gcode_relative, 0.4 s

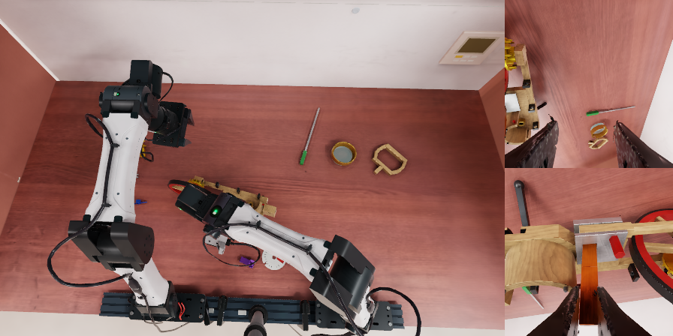R 265 89 131, 44 -4 -90, 24 97 8, 14. L 418 201 254, 27 -29 -92, 94 -14 32, 43. Camera 47 17 934, 38 2 -93, 4 -100 -1

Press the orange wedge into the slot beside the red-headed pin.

T1 G91 G1 X-0.5 Y2.4 Z-2.6 A-6.4 B2.2 C-0.2 S0.0
T2 G91 G1 X0.0 Y0.0 Z0.0 A0.0 B0.0 C0.0 S43.4
